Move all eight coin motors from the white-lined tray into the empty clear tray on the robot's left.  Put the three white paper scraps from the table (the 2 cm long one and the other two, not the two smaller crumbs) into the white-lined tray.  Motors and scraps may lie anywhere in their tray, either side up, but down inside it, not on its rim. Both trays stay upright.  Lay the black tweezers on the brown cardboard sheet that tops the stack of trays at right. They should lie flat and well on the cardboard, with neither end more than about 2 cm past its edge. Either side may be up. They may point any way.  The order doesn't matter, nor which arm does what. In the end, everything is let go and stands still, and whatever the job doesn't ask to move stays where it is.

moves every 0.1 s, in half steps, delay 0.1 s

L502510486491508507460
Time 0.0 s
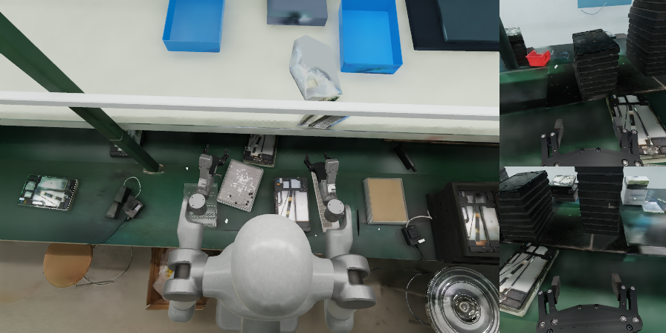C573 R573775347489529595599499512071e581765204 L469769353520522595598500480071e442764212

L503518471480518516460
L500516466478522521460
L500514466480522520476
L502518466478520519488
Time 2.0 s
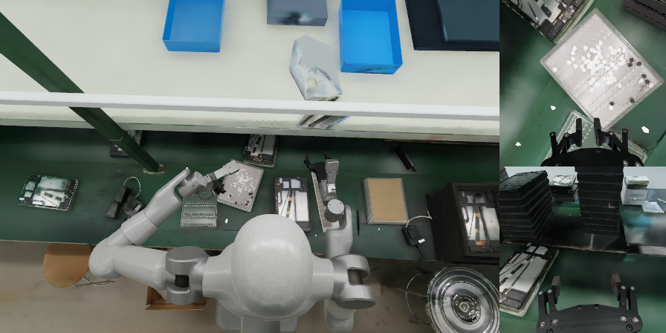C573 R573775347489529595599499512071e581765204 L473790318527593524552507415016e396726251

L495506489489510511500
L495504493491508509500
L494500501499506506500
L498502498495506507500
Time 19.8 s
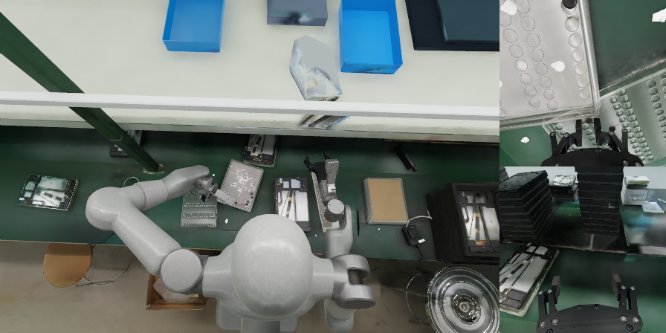C573 R573775347489529595599499512071e581765204 L454823314500600500458500409016e406703281

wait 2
L502482502500502500500
L506464501500504500500
L525440503500510500500
L539424503500516500500
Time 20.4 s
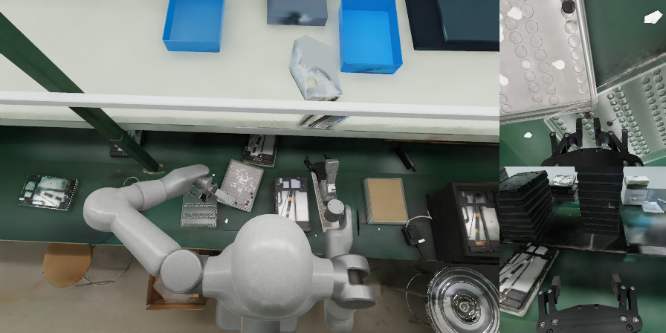C573 R573775347489529595599499512071e581765204 L457815313500600499454499411016e406701281

L557440507502516500500e507488509
L567462506504512500500e521502522
L574474497500512498500
L548484496500510498500
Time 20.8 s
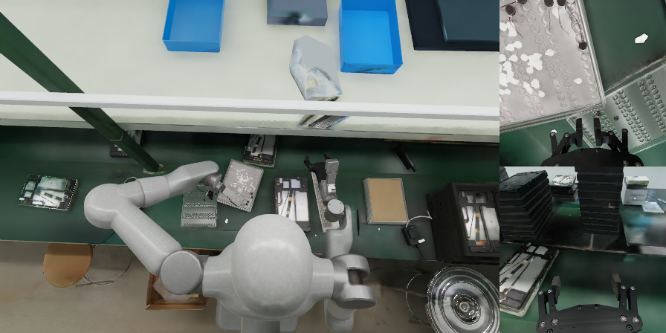C573 R573775347489529595599499512071e581765204 L469807314500600500446500416016e410699285

L549492502502508500500
L563500501500508500500
L577502501500512500500
L548502500500508500500
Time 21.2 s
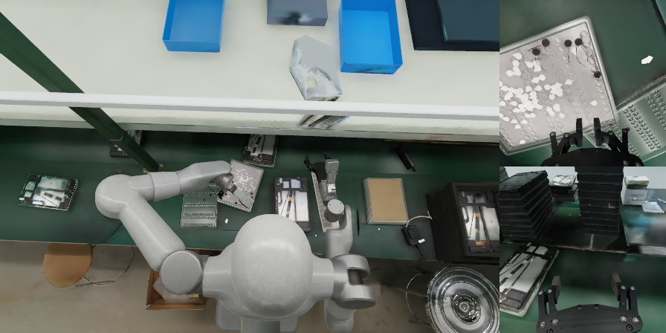C573 R573775347489529595599499512071e581765204 L480807314500600500442500419016e416700291

L550502498500508500500
L561504501498510500500
L566502500498510500500
L546502501500506500500e532518516
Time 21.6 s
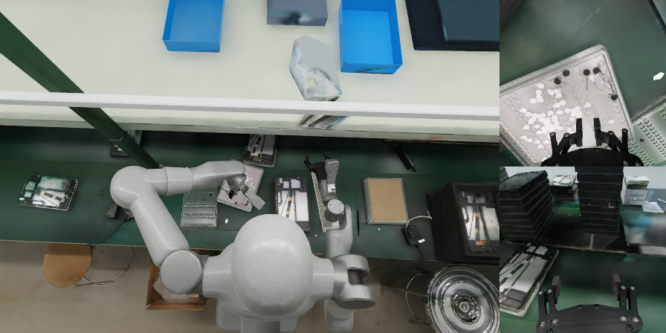C573 R573775347489529595599499512071e581765204 L491807314500600500437500423016e424702296

L536502500500508500500e523516511
L534504498500508500500
L532502500500508500500
L524500501
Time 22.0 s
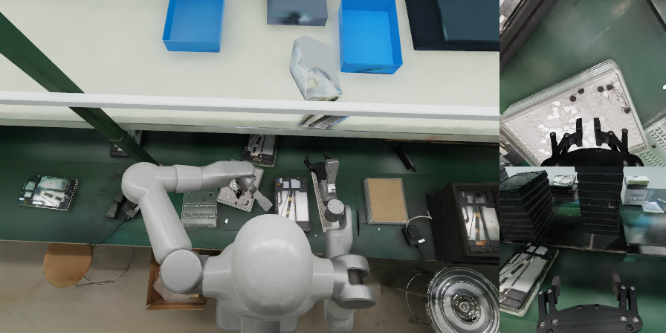C573 R573775347489529595599499512071e581765204 L498808314499600500432500426016e431704299

L520500502500504500500
L516500500
L514502498500506498500
L514502500500508498500
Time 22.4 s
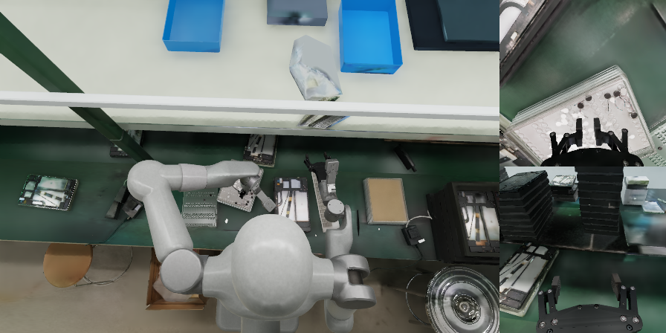C573 R573775347489529595599499512071e581765204 L501808314500600500430500428016e433704301

L514502500500510500500
L514502500500510500500
L506500501
L500500502
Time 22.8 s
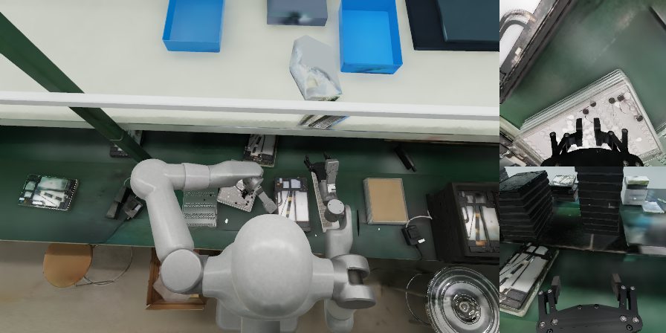C573 R573775347489529595599499512071e581765204 L504808314501600500426500432016e435705301

hold
hold
L498510504
L497518506
L498520502
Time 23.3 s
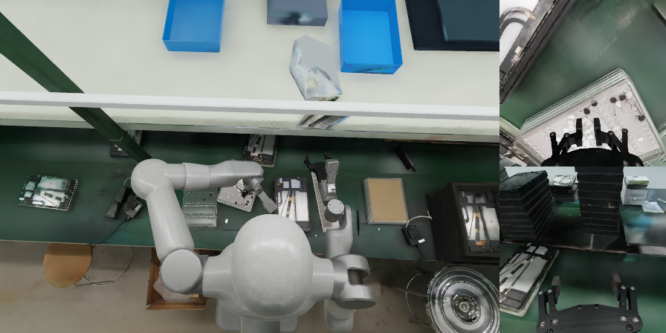C573 R573775347489529595599499512071e581765204 L503810315500600500426500432016e436705301

L500516500
L500516500
L500512500
L502508498
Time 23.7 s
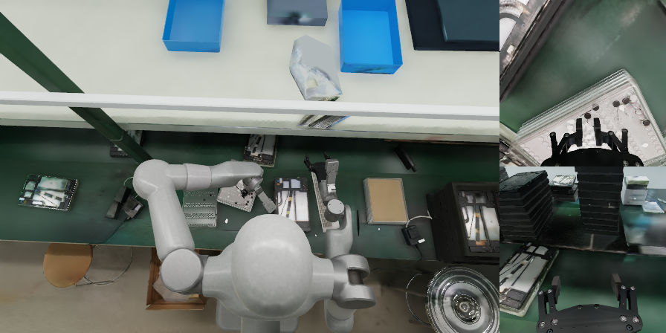C573 R573775347489529595599499512071e581765204 L503813315500600500426500432016e436707301

L504508498
L504508498
L504506498
L502504498500500502495
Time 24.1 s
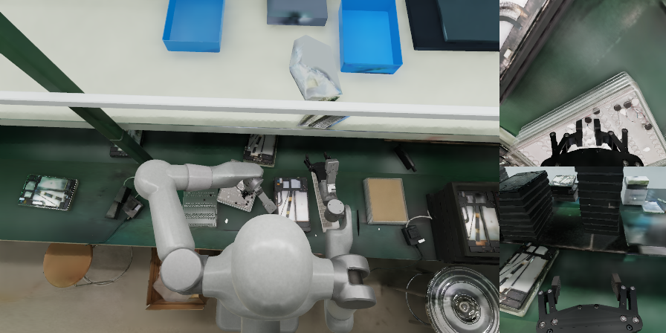C573 R573775347489529595599499512071e581765204 L504814314500600500426500432015e437708301

L500504498500500502495
L500504498500500500493
L498504500500498500495
hold
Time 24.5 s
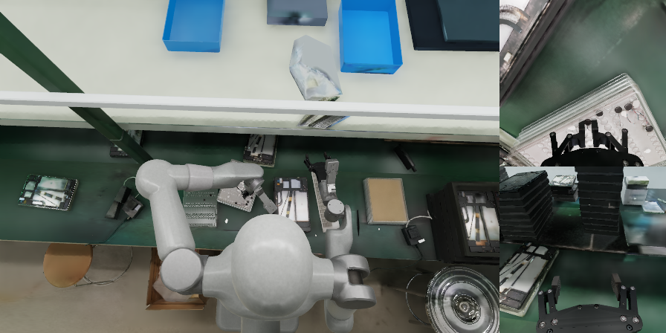C573 R573775347489529595599499512071e581765204 L504814314500600500426500432008e437708302

hold
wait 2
L498490500500500500495
L498480500500500500495
L486462500500498500495
